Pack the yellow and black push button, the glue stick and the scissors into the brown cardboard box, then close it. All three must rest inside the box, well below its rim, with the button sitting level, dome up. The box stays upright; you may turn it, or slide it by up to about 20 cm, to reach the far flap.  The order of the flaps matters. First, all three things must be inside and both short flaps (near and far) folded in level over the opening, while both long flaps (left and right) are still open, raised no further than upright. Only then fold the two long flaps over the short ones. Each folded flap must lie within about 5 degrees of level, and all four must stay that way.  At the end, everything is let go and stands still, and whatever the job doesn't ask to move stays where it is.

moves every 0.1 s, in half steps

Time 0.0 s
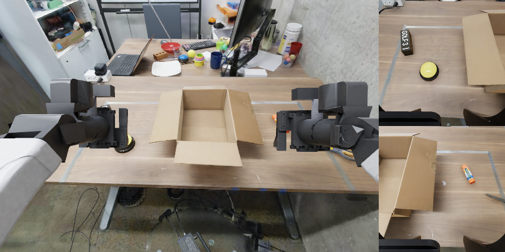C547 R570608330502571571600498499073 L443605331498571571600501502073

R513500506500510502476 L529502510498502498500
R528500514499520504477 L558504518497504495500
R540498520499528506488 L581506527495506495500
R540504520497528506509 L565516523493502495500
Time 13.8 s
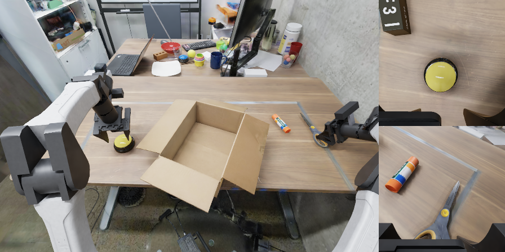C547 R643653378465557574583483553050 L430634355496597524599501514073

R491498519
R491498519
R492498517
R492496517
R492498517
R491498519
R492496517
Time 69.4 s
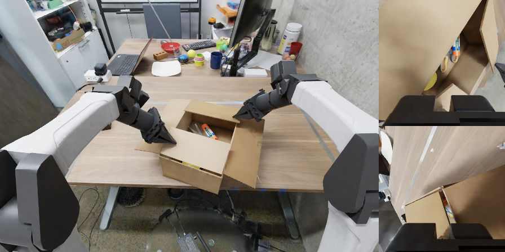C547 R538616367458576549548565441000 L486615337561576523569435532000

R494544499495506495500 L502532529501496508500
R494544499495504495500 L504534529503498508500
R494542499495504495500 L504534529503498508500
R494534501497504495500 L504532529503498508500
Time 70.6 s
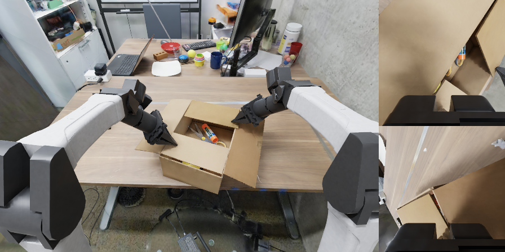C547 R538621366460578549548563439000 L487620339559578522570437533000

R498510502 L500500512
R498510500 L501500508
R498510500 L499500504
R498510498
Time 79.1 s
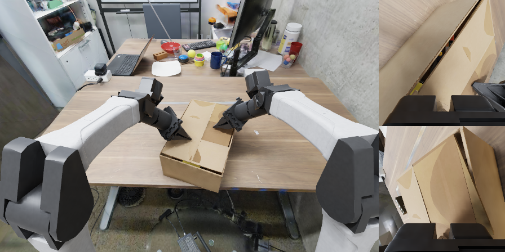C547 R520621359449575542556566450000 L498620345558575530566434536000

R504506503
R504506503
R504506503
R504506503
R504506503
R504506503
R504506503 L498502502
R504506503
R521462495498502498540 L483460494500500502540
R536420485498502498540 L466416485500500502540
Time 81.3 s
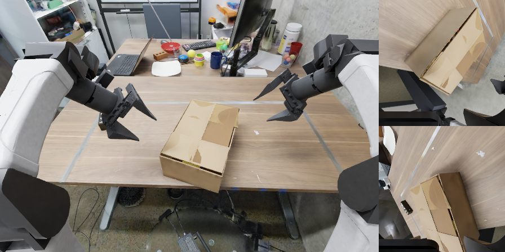C547 R554595353455578543556562446074 L469591329559578521567438541074

R485462464503490506500 L487480533520498501500
R486460468505492507500 L487480537520496501500
R490460472507494507500 L489480537520496501500
R493462481510496503500 L489486535518496500500
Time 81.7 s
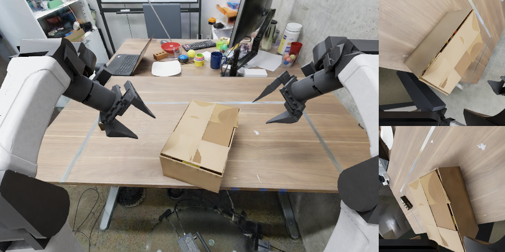C547 R552595350451578540556563446074 L468589330559577524567437539074

R494464485510498501500 L492494529514498500500
R495470489508498499500 L496500528512498500500
R501480494 L499500524510500501500
R502494500 L500500518508500501500
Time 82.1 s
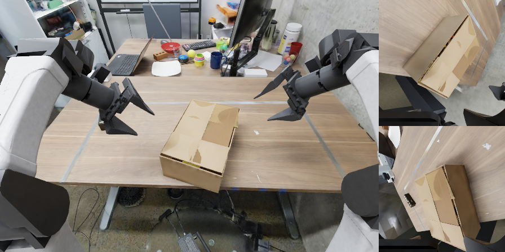C547 R552590348450576542556565450074 L468589333559576527567435537074

R502504502 L501500510
R502506502
R502506502
R502506502 L501500496
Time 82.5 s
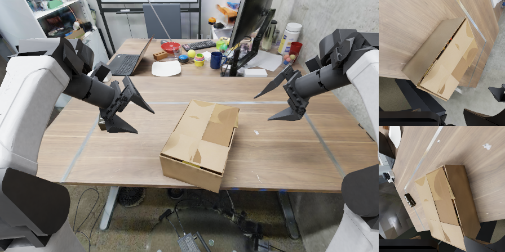C547 R552589348450575543556566450074 L467589334559575529567434535074

R502506502 L501500496
R502506502 L501500496
R502506502 L501500496
R502506502 L501500496
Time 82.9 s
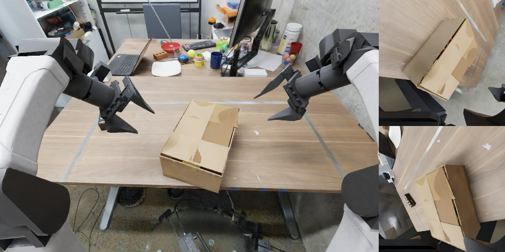C547 R552589348450575543556566450074 L467589334559575529567434535074

R502506502 L501500496
R502506502 L501500496
R502506502 L501500496
R502506502 L499500496
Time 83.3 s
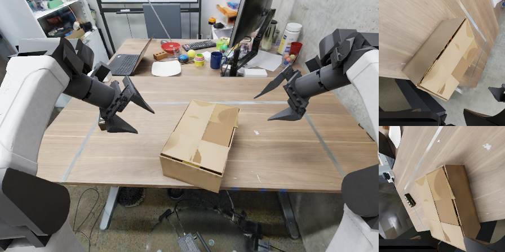C547 R552589348450575543556566450074 L467589334559575529567434535074

R502506502 L499500496
R502506502
R502506502 L501500496
R502504502 L501500496
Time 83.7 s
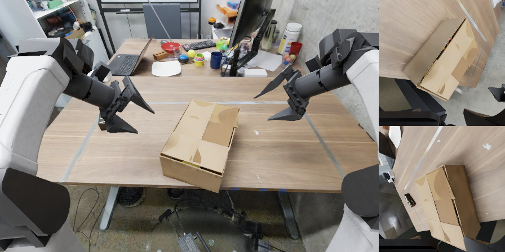C547 R552589348450575543556566450074 L467589334559575529567434535074

R502504502
R502504502
R502504502
R502504502
R502504502
done
